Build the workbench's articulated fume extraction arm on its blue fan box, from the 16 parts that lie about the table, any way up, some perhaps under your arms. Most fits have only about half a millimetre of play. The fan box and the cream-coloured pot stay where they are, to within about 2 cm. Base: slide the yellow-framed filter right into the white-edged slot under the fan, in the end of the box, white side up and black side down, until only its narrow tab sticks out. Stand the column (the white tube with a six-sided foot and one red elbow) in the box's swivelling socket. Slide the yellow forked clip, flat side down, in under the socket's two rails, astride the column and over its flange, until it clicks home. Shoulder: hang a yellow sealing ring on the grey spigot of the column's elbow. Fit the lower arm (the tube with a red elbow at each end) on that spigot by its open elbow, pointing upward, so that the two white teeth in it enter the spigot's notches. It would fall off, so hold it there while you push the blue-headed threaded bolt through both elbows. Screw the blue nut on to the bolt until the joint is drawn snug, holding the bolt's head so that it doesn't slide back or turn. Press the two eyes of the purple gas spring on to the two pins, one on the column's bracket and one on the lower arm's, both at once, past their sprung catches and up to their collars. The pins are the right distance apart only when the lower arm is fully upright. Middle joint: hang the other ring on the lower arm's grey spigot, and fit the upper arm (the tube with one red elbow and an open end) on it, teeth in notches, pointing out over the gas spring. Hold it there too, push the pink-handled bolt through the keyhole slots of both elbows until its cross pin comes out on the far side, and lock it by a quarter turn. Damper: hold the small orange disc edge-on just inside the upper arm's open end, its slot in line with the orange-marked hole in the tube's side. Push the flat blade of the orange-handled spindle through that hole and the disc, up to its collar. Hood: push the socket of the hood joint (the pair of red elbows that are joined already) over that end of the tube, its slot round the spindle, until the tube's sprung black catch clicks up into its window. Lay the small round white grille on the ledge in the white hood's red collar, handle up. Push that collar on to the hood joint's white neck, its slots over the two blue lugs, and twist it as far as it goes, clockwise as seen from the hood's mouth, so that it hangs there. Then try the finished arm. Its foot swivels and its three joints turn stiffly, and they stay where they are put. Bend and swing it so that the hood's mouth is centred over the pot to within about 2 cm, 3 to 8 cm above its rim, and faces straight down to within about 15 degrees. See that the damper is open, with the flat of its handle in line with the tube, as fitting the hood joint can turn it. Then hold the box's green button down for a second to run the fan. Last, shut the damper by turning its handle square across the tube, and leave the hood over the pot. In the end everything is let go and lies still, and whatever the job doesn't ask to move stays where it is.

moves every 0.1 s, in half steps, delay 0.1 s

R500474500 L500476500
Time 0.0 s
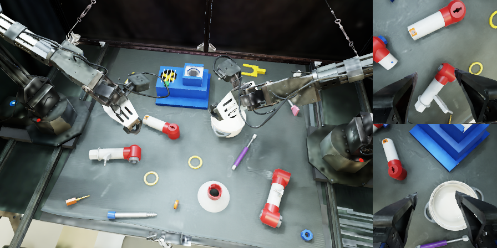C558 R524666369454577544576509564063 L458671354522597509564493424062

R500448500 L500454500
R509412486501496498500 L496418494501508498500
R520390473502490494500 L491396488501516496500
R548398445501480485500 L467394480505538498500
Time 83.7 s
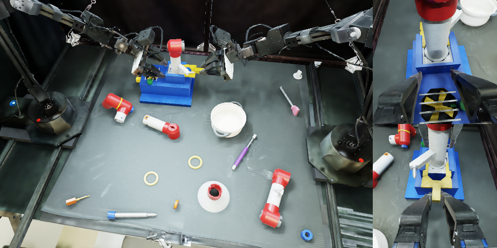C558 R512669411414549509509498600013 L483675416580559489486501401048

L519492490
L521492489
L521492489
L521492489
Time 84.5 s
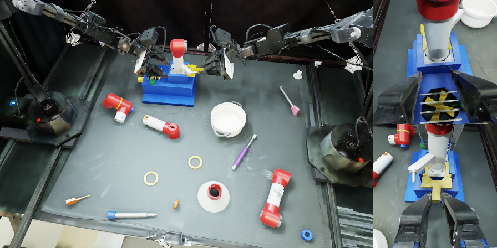C558 R512669411414549509510498600013 L485675416580559490486502401048

L523490485
L518492485
L516492485
L516492486
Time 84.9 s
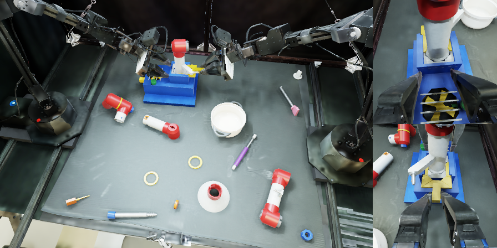C558 R512669411414550509509498600013 L486675416580559490487501401048

L516492486
L516492486
L514492486
L514492486
L514492486
L514492486
L513492488
L513492488
L513492488
L514492486
L511492487
L512492485
L514492486
L514492486
L513492488
L512492485
R500500500 L518492485
R503500499 L523492485
R504500501 L524492485
R507502498 L525492484
R508500501 L525492484
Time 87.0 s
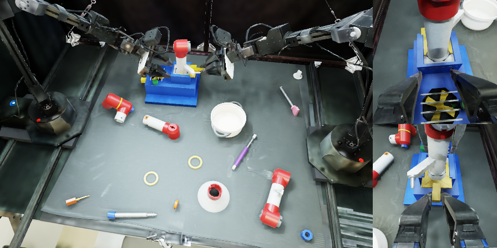C558 R512669411413549509509498600013 L488675416580559490486501401048

R511500500 L524492485
R513500500 L525492484
R513500500 L526490486
R515500501501500498490 L527492484
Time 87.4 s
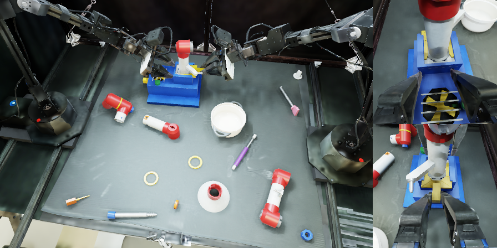C558 R513669411413549508508498600013 L490675415580559490486501401048

R515498501 L527492484
R515500501 L526492482
R516500502 L525492484
R516500502 L525490484
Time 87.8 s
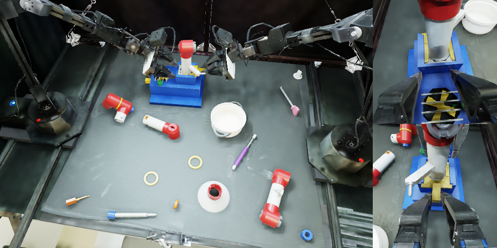C558 R513669411413549507508498600013 L492675415580559490487501401048

R516500502 L527490484
R516498502 L528490482
R516500502 L526490482
R516498502 L528488482
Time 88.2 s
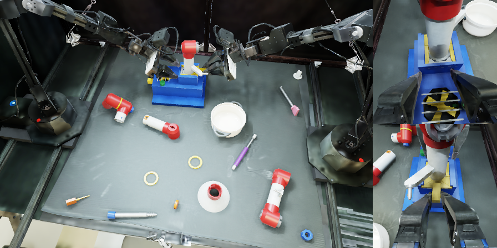C558 R515669411413550507508499600013 L494675415580559490487501401048

R514498503 L528490482
R512500502 L524490481
R510498502 L526490480
R512500502 L527488478
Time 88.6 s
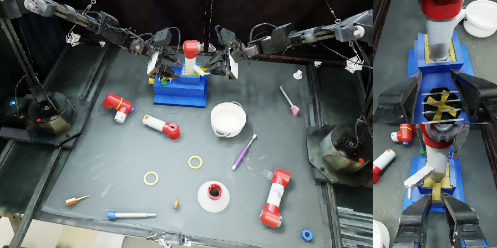C558 R516669411414550507508499600013 L496675415580559490487501401048

R508498501 L527488478
R506498502 L523490478
R504498499 L521488478
R504498501 L520486480
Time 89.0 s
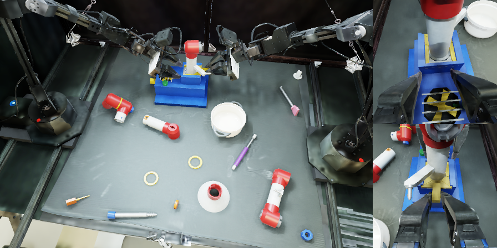C558 R517669411414550508508498600013 L497675415580559491487501401048

L518488479
L518488479
L518488479
L518488479
L519488477499504497500
L518488479
L518486479499504496500
L518486479498506495500
L516486478497504497500
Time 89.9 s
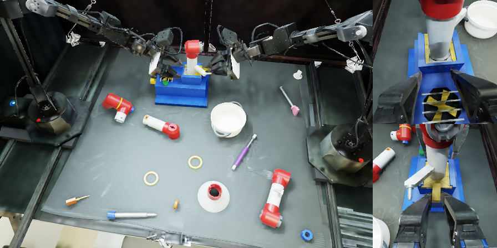C558 R517669411414550508508498600013 L497676415580559491487501401048

L518488479497504497500
L516488478499504497500
L518486479499504496500
L518486479499506496500
R500498500500498500516 L518486479498504495500
R500500500500498500516 L518486479498504495500
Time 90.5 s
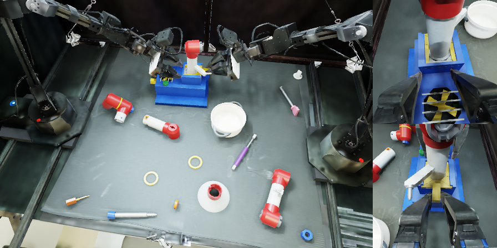C558 R517669411414550508508498600014 L497676415580559491487501401048

R500498500500498500512 L516486478499506496500
L514488479499506497500
L514488479
L514488479
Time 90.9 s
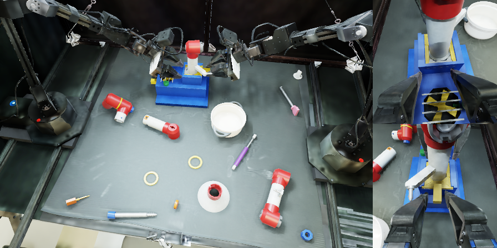C558 R517669410414550507507498600027 L498675415580559490487501401048

L511490483
L507492486
L507494488
R513494500 L498490489
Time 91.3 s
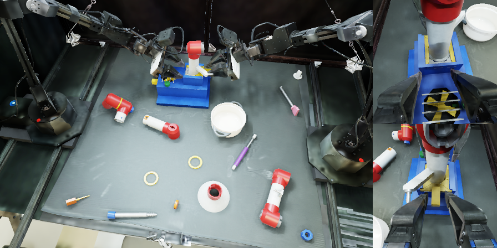C558 R517669410414550507507498600027 L499675414580559490487501401049

R526486499 L488488491
R541478498 L477482494
R552478498 L467482498
R546468472493498495500 L454480504500494500500
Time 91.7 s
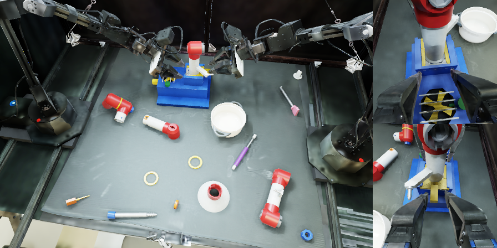C558 R521665411413549507507497600027 L498672411581557487483501401049

R537460450490496492500 L443478516499484504500
R530450417486490486500 L435468515496470505500
R528448393482488481500 L429460513494460504500
R537450381482492472500 L426456509492452499500
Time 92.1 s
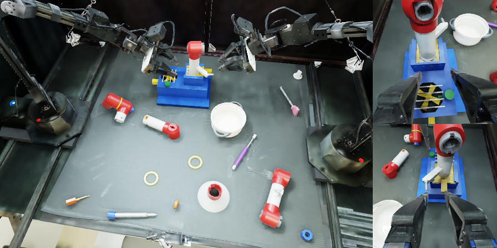C558 R528656402416554502506505600027 L492665409582556491491498400049

R548454379484494467500 L430454504489448496500
R564462395490504464500 L458462517481438493500
R575468410495512462500 L485466529476430491500
R586474433500524464500 L507482528469430493500
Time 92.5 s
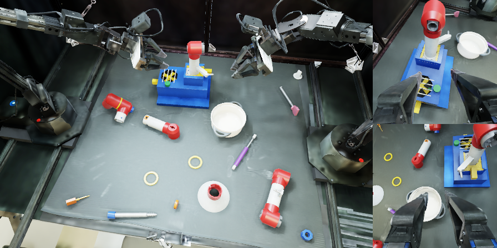C558 R536645383427568497510515598027 L486654407585552511520487403049

R591476448505530468500 L518494528463430495500
R594474470511538474500 L525496524465434496500
R596474482514544479500 L525502520470440495500
R587476495516544486500 L517514511476448502500
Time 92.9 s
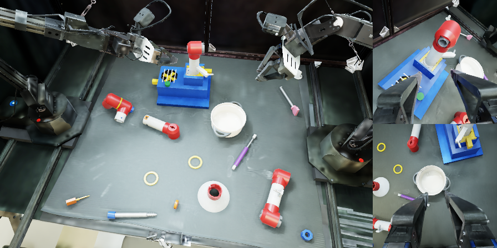C558 R555636374441579517538509592027 L492650405579553531555460427049

R575478504516542491500 L511526506478454509500
R559486509512534496500 L504544482470452519500
R543492509510524497500 L501558462463450525500
R523504508505514498500 L494566434462454535500
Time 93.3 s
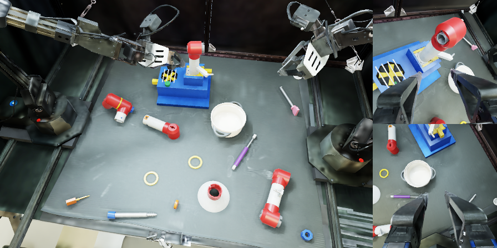C558 R566630374447577535558502582027 L496653399569562537571452448049

R506512506502504494500 L491570420462458541500
R497516503 L490568411463464544500
R495516502 L491564407465470543500
R494516500 L500556406470474542500
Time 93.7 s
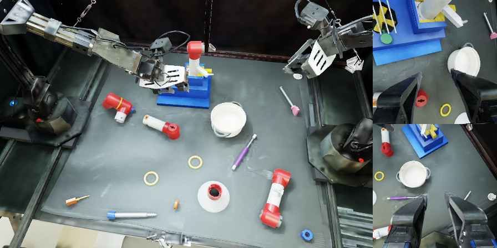C558 R568629375449577539561500579027 L497664379546584530589460476049

R493516502 L506550407475478540500
R495514502 L519544411476482536500
R497510503 L529542415477484534500
R497506501 L534544425480486531500
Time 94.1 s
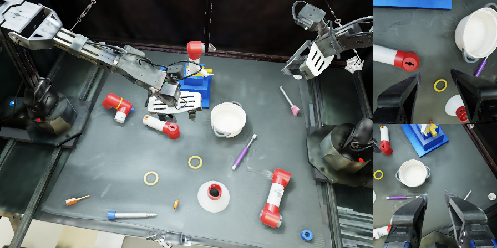C558 R568630375450578538561500579027 L500672356524596516597477491049

R497504501 L533544427483488530500
L524538439484490526500
L518534449487490523500
L512528472491492518500
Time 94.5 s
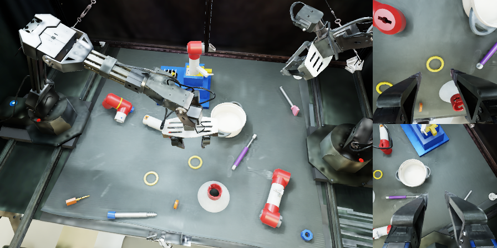C558 R567631375451578538561500579027 L505679337508600504600492496049

L510520489495492515500
L507510511498492510500
L503504527502492507500
L504500536503492503500
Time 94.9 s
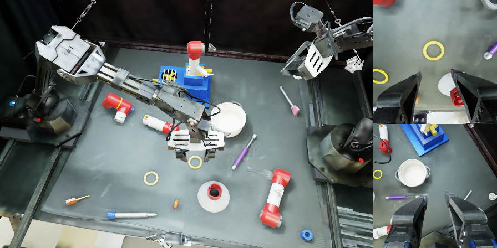C558 R567631375451578538561500579027 L506682329501600498600498496049

L502500537503494503500
L503500537504494501500
L503500539503492503500
L502500535504494501500
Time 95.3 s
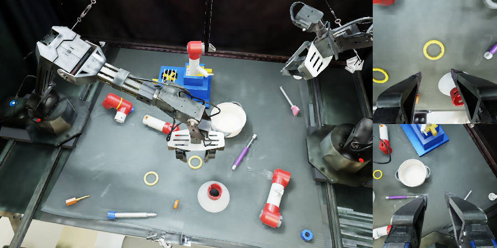C558 R567631375451578538561500579027 L506682329501600499600499497049

L502500529504496501500
L499500515
L497498503
hold
